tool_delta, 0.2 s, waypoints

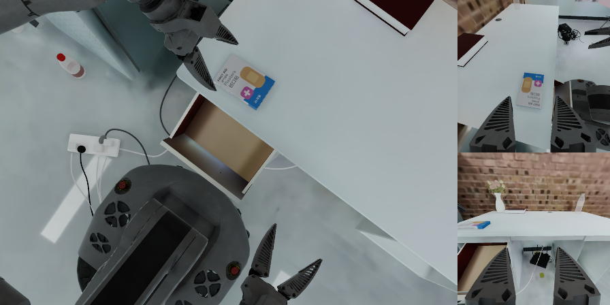R 159 849 -118, 57 35 74, 79 0 -61, 119. L -12 802 302, 51 83 -22, -41 1 -91, 111. Camera 890, 0 99 12, 100 0 0

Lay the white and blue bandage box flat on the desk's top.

done
